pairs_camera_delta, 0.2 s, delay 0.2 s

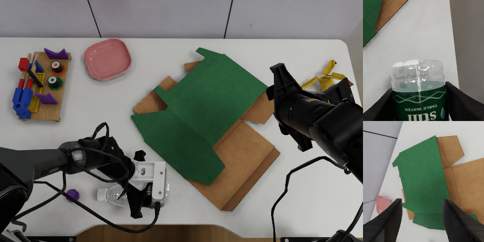R 187 -39 643, -11 -22 97, 40 88 25, 46. L -69 181 815, 42 53 74, 1 81 -59, 56. Camera 856, 1 -39 -92

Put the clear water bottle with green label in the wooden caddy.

R: position x=+0 y=+0 z=+0 rotation rx=+0.0 ry=-0.1 rz=+0.1 grip=-1 | L: position x=-5 y=-12 z=-15 rotation rx=-2.8 ry=-2.3 rz=-3.5 grip=-41
